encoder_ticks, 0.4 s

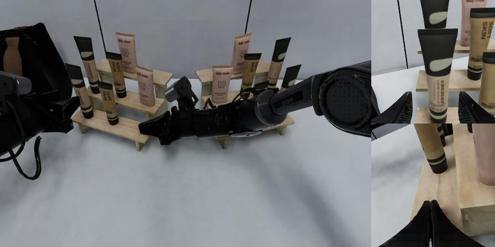R joints 24 145 -89 -75 -53 56, 434 67 54, 16 94 -29, 92 -25 -31, 0. L joints 0 118 -38 22 -66 -3, 448 226 120, 92 -36 -18, -37 -93 -2, 43. Camera 29 -13 439, 74 -2 -68, -1 -100 1
2326,3696,1037,1192,1448,2684,0,2052,3390,1620,2300,1295,2015,43

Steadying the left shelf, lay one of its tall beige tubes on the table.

2327,3704,1043,1200,1464,2680,0,2018,3477,1519,2271,1311,2008,43
